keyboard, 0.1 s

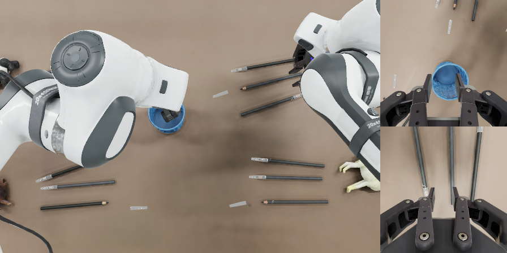R 273 817 224, -14 99 -5, -21 2 98, 31. L -39 711 157, 26 96 9, 47 -5 -88, 40. Camera 883, 1 99 12, 100 -1 0

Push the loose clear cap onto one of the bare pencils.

R> f6 L> d24 f9 w4 i1 e1
